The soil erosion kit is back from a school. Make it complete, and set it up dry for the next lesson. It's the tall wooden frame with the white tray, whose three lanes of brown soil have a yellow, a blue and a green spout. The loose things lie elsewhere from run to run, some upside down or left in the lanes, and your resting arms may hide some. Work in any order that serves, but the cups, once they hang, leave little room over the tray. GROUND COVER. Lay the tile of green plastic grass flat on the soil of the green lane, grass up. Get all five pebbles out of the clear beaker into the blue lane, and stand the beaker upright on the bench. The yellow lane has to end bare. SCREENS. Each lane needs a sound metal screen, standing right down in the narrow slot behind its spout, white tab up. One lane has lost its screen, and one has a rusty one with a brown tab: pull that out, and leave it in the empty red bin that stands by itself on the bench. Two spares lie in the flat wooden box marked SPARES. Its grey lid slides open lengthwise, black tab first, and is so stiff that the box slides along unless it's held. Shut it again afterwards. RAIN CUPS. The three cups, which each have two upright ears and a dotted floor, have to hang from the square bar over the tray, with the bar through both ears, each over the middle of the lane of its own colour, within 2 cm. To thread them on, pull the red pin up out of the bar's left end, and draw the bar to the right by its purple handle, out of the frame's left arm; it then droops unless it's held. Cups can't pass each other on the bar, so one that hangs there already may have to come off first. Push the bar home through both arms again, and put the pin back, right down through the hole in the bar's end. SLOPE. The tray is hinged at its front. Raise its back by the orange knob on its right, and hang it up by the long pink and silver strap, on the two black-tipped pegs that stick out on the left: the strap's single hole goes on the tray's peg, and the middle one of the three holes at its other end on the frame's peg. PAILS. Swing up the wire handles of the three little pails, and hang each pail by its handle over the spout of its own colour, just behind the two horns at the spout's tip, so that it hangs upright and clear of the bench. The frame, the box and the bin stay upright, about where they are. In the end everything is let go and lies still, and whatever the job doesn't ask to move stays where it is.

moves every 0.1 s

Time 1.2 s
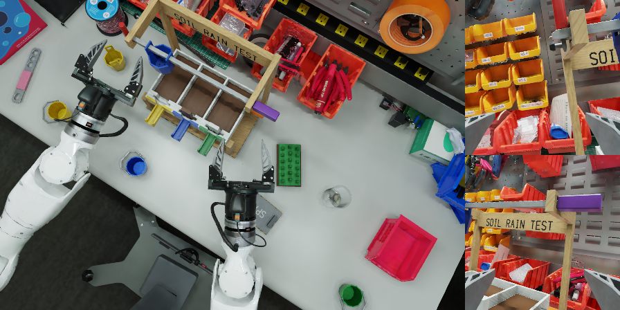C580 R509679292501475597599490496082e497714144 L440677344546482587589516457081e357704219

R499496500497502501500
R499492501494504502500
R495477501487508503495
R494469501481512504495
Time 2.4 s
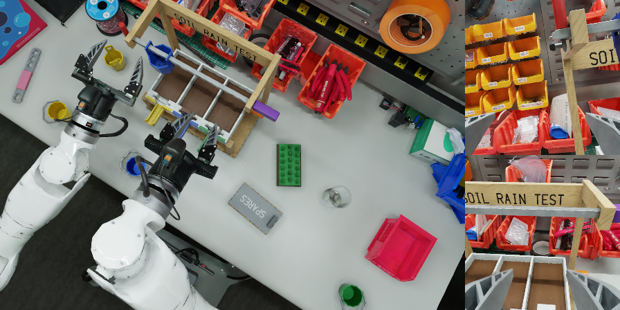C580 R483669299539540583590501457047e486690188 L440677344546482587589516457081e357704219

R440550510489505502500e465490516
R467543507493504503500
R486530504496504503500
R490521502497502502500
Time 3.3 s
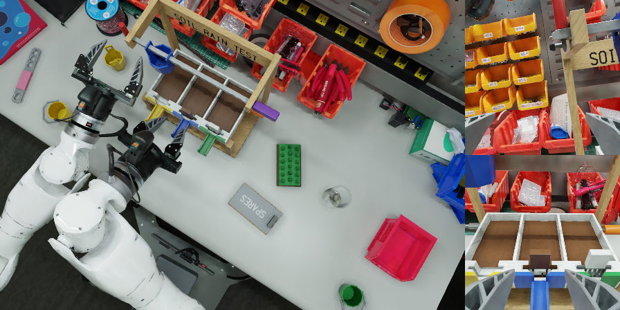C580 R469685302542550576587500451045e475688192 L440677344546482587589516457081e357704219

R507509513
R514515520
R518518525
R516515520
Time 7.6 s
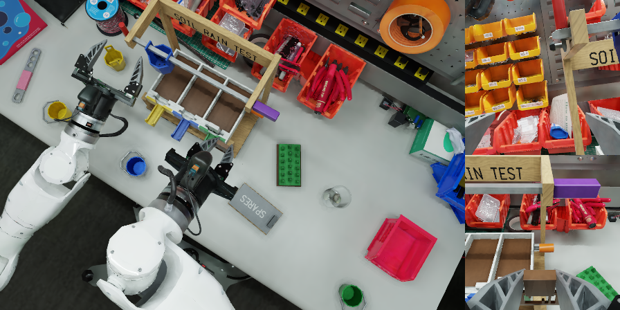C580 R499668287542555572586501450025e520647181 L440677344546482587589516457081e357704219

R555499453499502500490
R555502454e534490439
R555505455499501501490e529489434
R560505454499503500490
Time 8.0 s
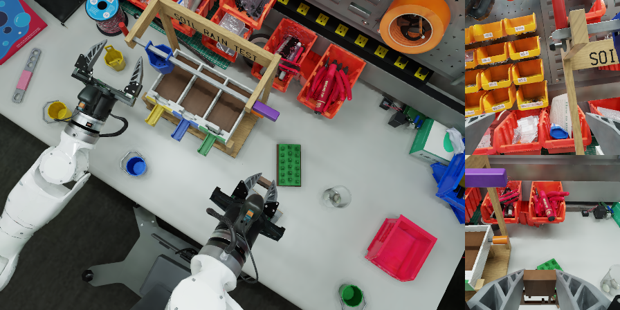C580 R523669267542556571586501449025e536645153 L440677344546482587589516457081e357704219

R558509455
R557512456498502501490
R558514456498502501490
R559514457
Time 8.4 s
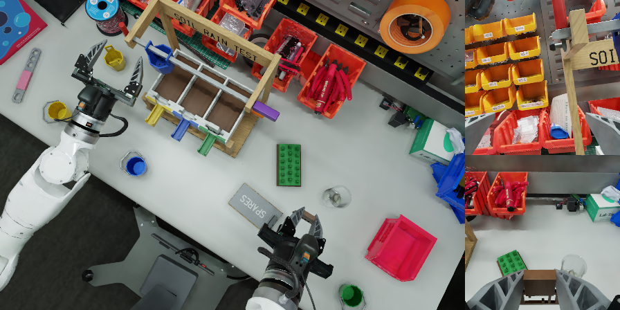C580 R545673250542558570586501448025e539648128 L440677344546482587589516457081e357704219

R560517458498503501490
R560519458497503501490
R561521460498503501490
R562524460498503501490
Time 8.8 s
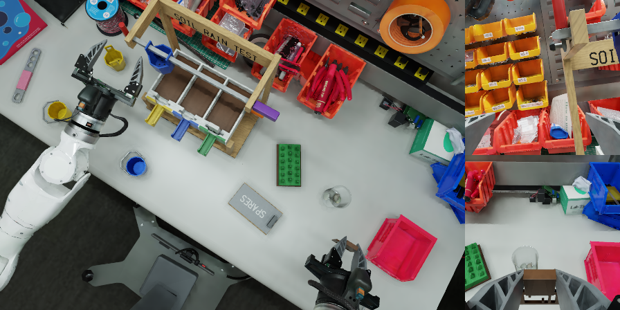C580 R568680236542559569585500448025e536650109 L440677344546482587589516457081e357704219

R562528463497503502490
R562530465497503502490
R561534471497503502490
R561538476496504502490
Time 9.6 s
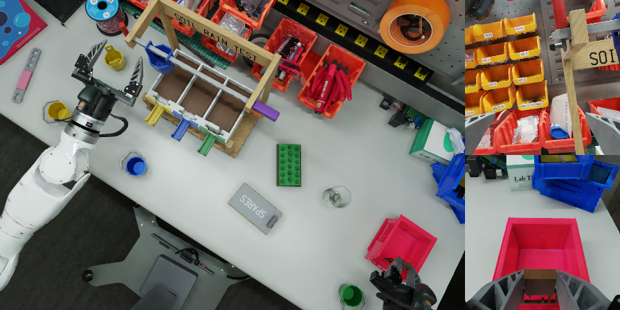C580 R606707225543563565583501444025e536652110 L440677344546482587589516457081e357704219

R507533506
R504522502
R503510500
R502505499
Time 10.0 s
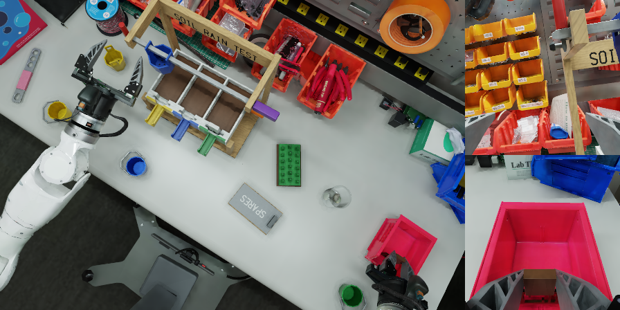C580 R607715227542564564583501444025e537653113 L440677344546482587589516457081e357704219

R502502499
R502501499
R501501499
R501501498
R501501499
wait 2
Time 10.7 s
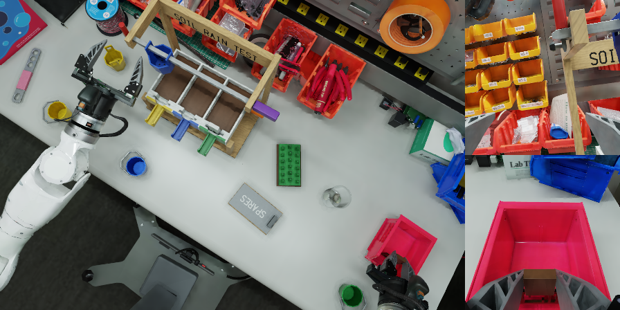C580 R607715227543564564583500444025e537653114 L440677344546482587589516457081e357704219

hold
hold
R500501500500500500515
R500500500500500500515
R500500500500500500511
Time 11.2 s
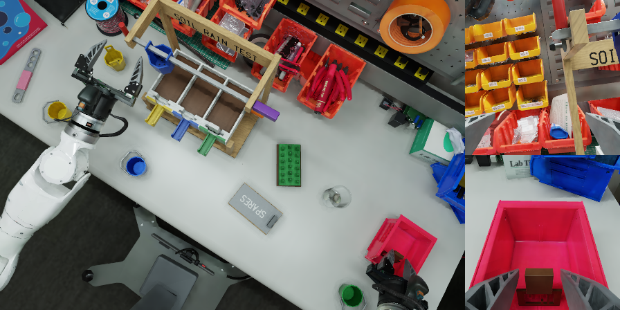C580 R607715227543564564583500444038e537653114 L440677344546482587589516457081e357704219

hold
hold
hold
hold
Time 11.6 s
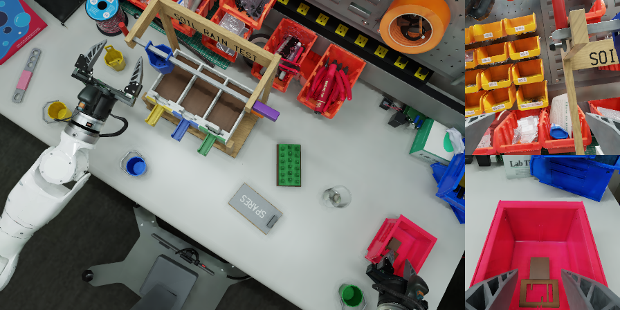C580 R607715227543564564583500444039e537653113 L440677344546482587589516457081e357704219

R499492497
R497485495
R491466493
R484453491502500499500
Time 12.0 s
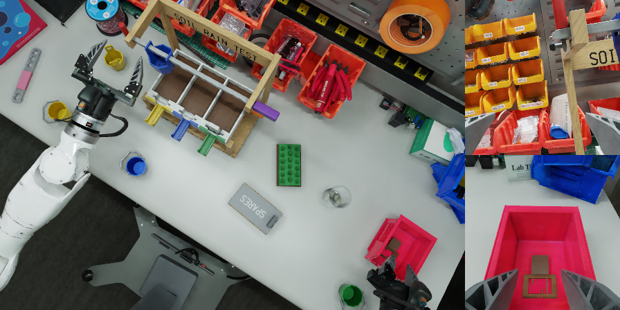C580 R604707224543565563583500444039e536652110 L440677344546482587589516457081e357704219

R468468513507499496512
R454493533509498494512
R440511542508496495516
R441512541508497495511
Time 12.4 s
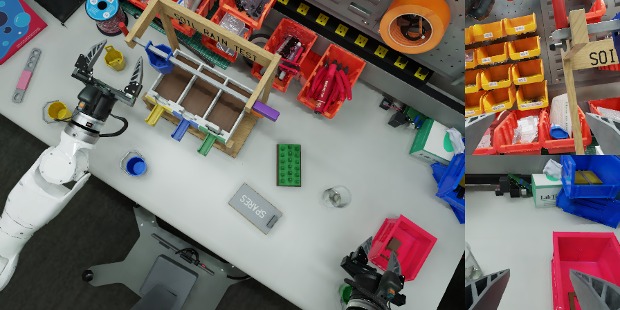C580 R588702236548551571583500444057e536652109 L440677344546482587589516457081e357704219

R443515540508497495515
R444518539508496495510
R455525530507496496517
R466529522506497496513
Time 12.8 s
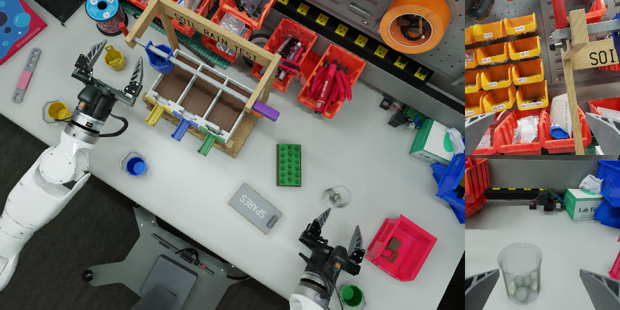C580 R569707250549537579585500447077e538656117 L440677344546482587589516457081e357704219

R481526511503499498507
R488521505502499499500
R497509501
R498507499
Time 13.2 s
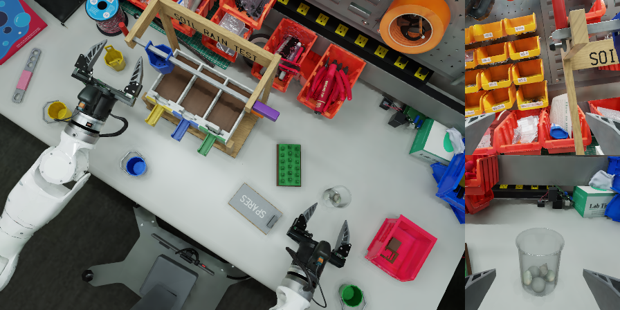C580 R565713253549534581586500448080e538659121 L440677344546482587589516457081e357704219

hold
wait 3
R504503507
R508506514
R513509522
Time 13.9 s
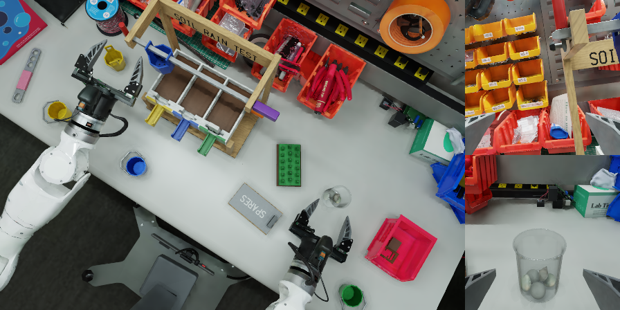C580 R568715256549534580586500448080e539660125 L440677344546482587589516457081e357704219

R516511528
R514508523
R509504516
R505501508500500501460
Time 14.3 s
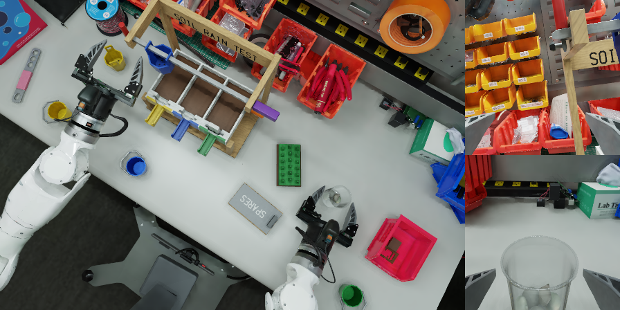C580 R572719264549534580586500448073e539663132 L440677344546482587589516457081e357704219

R501499503500500501460
R501498501500500500473
R500498501500500500487
R500498501500500500487
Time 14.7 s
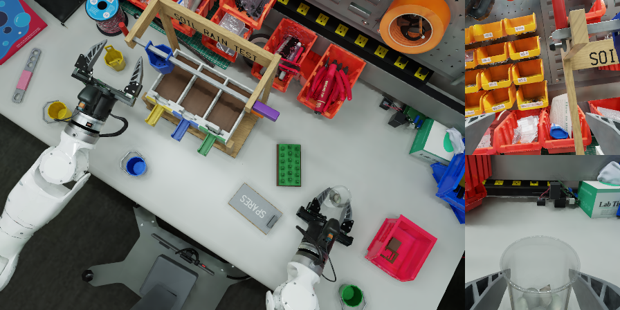C580 R572719264549535580586500448053e539663133 L440677344546482587589516457081e357704219

R500498501500500500487
R500498501
R500498500
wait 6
R500492500
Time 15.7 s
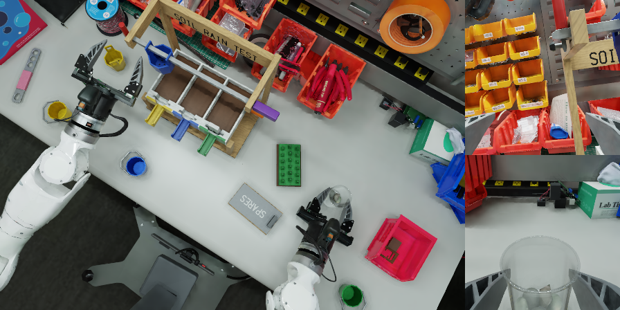C580 R572718265548535580586500448053e539663133 L440677344546482587589516457081e357704219

R500485500
R488470505504500507490
R475462509506500514490
R459456515507499515490
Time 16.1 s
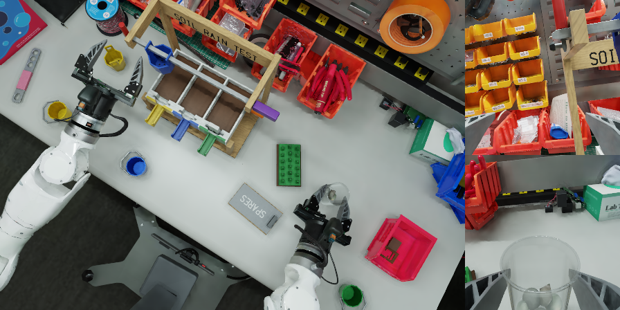C580 R565707266544538581584514448053e539660131 L440677344546482587589516457081e357704219

R451458516508499516490
R443462518507498515490
R443464518506499513490
R440466520506499512490
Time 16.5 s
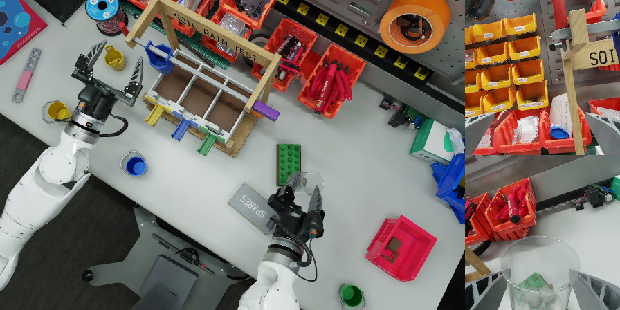C580 R544693272536540584578536449053e539658135 L440677344546482587589516457081e357704219

R439468520506499512490
R438470521506498512490
R438471521506498512490
R439473522506499512490
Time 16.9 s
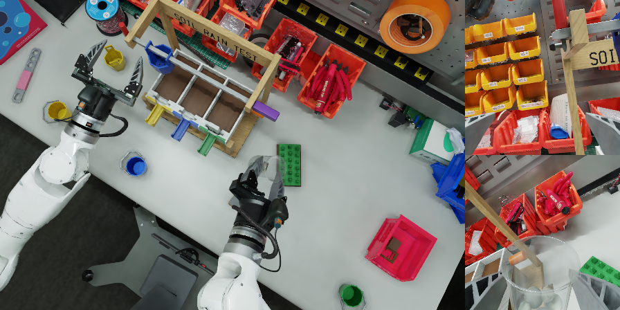C580 R520682280529539587570553453053e537658147 L440677344546482587589516457081e357704219

R438475524506499512490e488509542
R437479527505498512490e484511545
R438483528505498513490
R440488531506499514490
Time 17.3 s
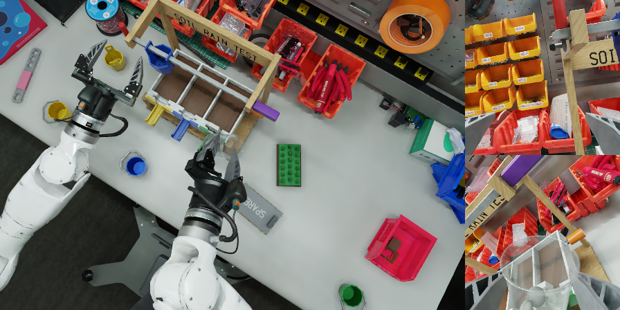C580 R496674290521537591559569458053e530662165 L440677344546482587589516457081e357704219

R441491534506499515490
R446500540505499516490
R450506545506499517490
R465522548506500517490
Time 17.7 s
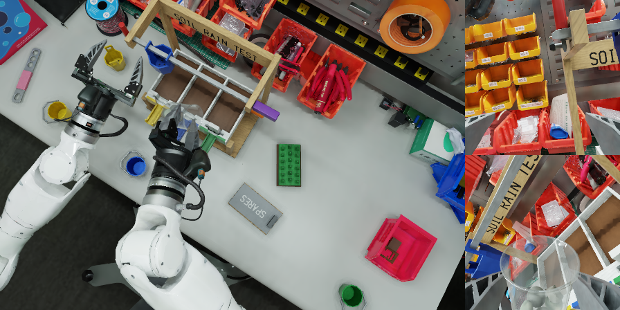C580 R475673307512532594542584466053e518667180 L440677344546482587589516457081e357704219

R476533550505500517490
R492536544502502518490
R500531536501502519490e470528510
R506519526499503519490e478519506
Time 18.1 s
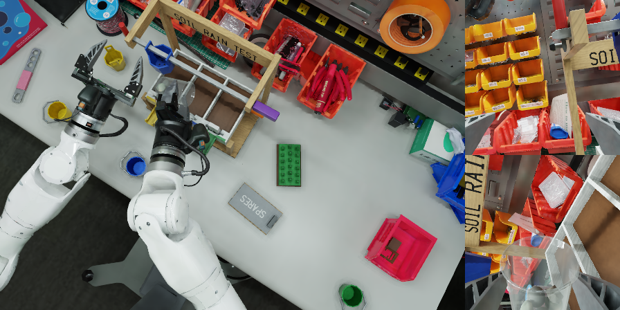C580 R471684323505531595518593469053e506677186 L440677344546482587589516457081e357704219

R508513517496503520490
R508503515497502519490
R510502514497502519490
R509503512497502520490
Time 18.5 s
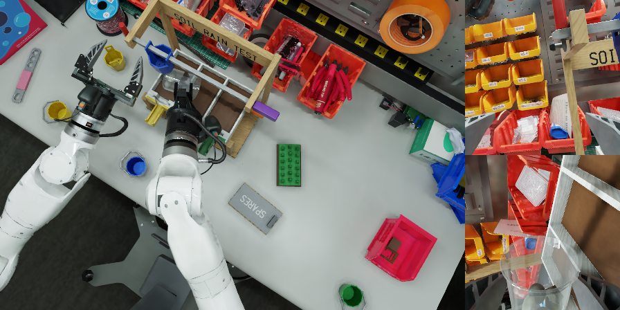C580 R474687329499536593494593464053e501679188 L440677344546482587589516457081e357704219

R508502511497501520490
R507502508497500519490
R506499506497500519490
R504498503497499519490
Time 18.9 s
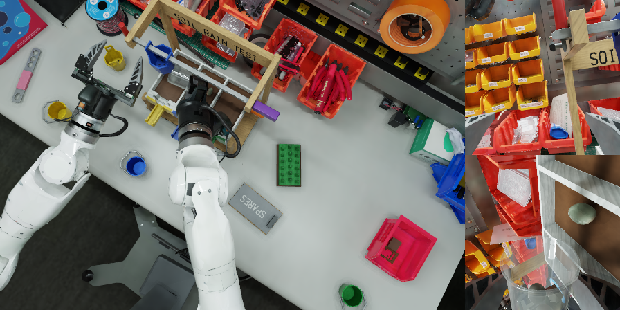C580 R476687332487539591465584459053e499679190 L440677344546482587589516457081e357704219

R503498502497498519490
R505498501497497519490
R505498501497497519490
R505498501498497518490
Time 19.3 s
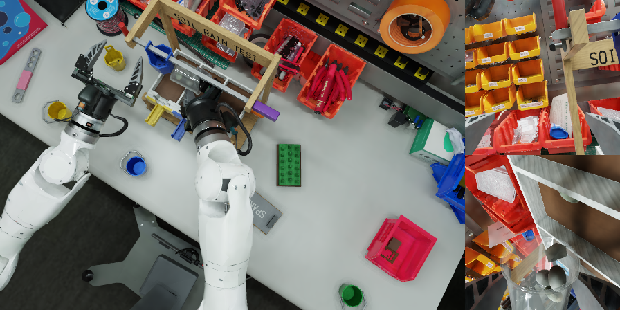C580 R478686332473538588448571453053e498678191 L440677344546482587589516457081e357704219

R503499501498497516490
R503500501498498511490e489499506
R501500501499499507490e488501505
R497499501500500506490
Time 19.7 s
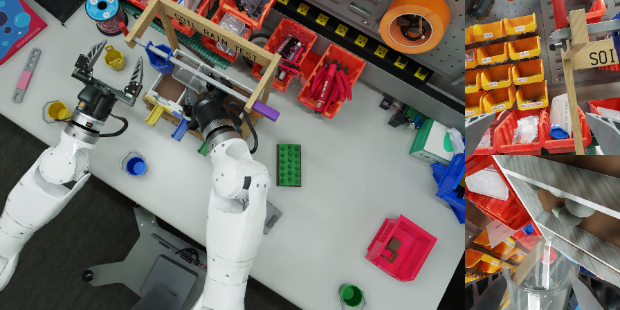C580 R479685332464534587438561450053e495677193 L440677344546482587589516457081e357704219

R499503500
R498503500
R498502500
R498501500
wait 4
R500501501500500496490
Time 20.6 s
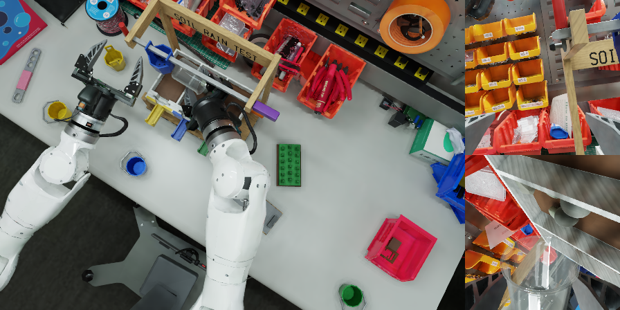C580 R479686332464535587438560450053e495677192 L440677344546482587589516457081e357704219

R499501501501501493490
R496500500502503485490
R495502499503504478490
R492502499504503474490
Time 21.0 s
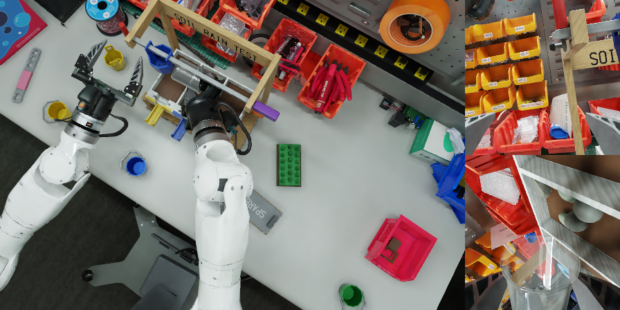C580 R478686333478539590452576456053e495680191 L440677344546482587589516457081e357704219

R493504499504503472490
R491503495505502472490
R489502491505501472490
R490496478505499473490
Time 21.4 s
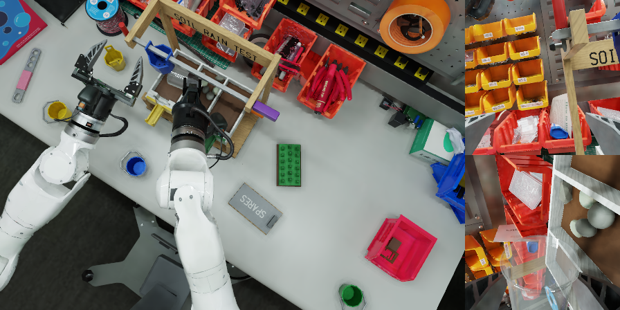C580 R476686330497537593486592463053e498682188 L440677344546482587589516457081e357704219

R490488467504498475490
R506483454500500483490e528509477
R517479446497500491490e532505473
R533480445494503489490
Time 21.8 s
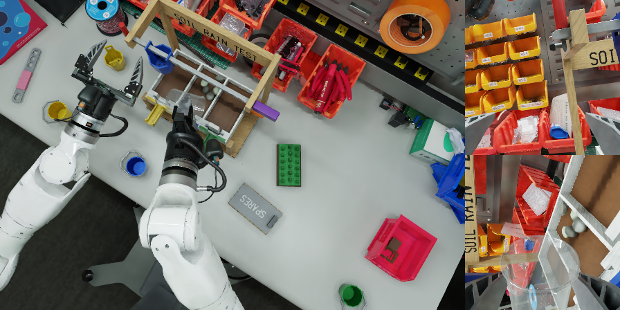C580 R479680311506539592507592461053e509684180 L440677344546482587589516457081e357704219

R541484446492505483490
R543488449489505479490
R545492451486506476490
R548495454486506475490
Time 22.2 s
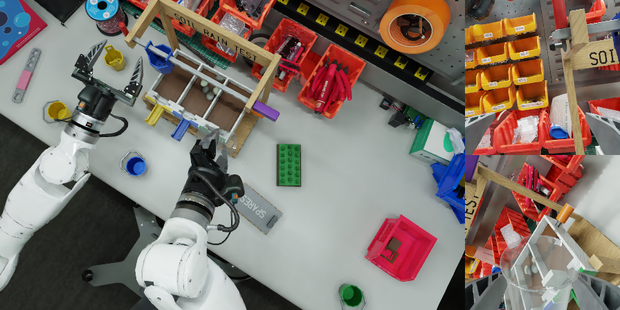C580 R498677289527550582529577444053e522674173 L440677344546482587589516457081e357704219

R550498456486506475490
R554503458486506475490
R554505460486506476490e527444474
R557510462485507476490e524432474
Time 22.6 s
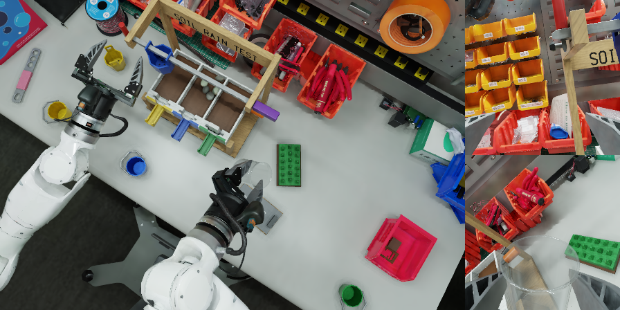C580 R515680275547553571545555429053e530661166 L440677344546482587589516457081e357704219

R565508463486508473490
R563516467485507474490
R562521471485507475490
R562527478487507479490e500483496
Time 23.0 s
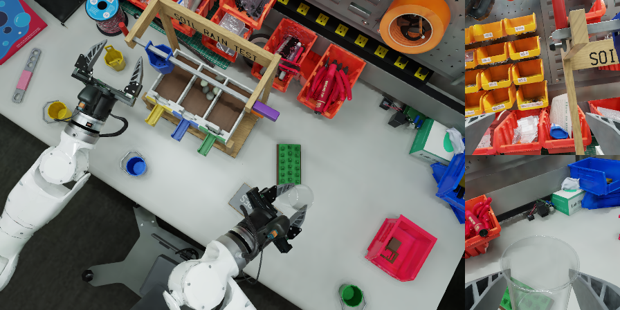C580 R539686262571543555552521417053e534644159 L440677344546482587589516457081e357704219

R562531483488506483490e500496498
R558537492492504488490
R555542499495503492490
R547544503496503497490
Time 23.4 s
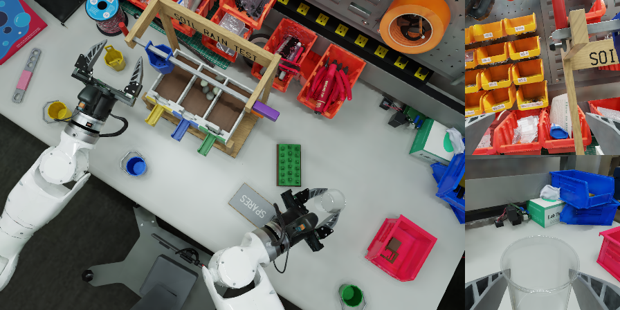C580 R564702261581535547550501413053e534646160 L440677344546482587589516457081e357704219

R538540508498502499490
R525533507
R517530503
R508522501
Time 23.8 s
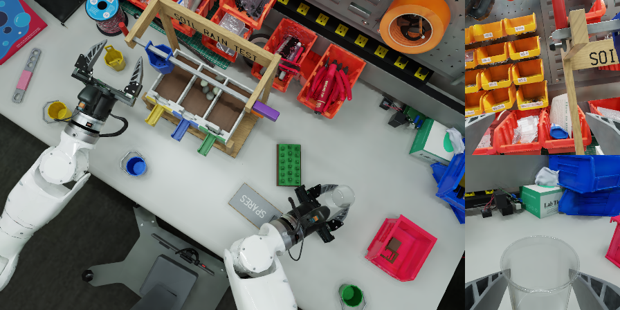C580 R573715264582535546549501413053e533652163 L440677344546482587589516457081e357704219

R504517499
R502509499
R502503498
R502499499
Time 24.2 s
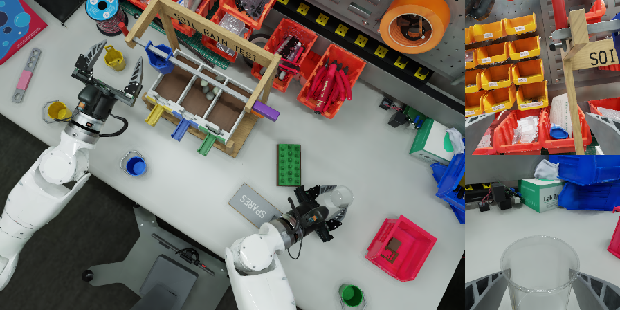C580 R573718264582535546549500413053e532654164 L440677344546482587589516457081e357704219

R502499499
R502499499
R502499499
R502500499
R502499499
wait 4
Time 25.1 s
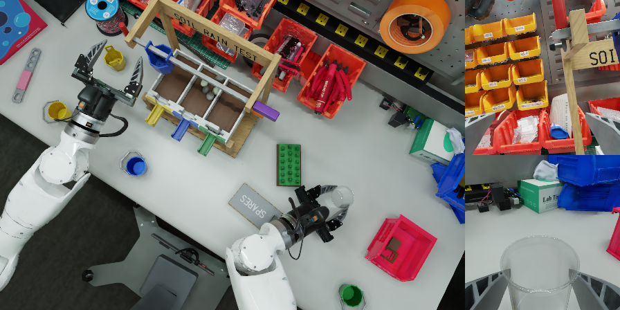C580 R574718263582535546549500413053e532654164 L440677344546482587589516457081e357704219

R500500500500500500522
R500500500500500500522
R500501500500500500516
hold
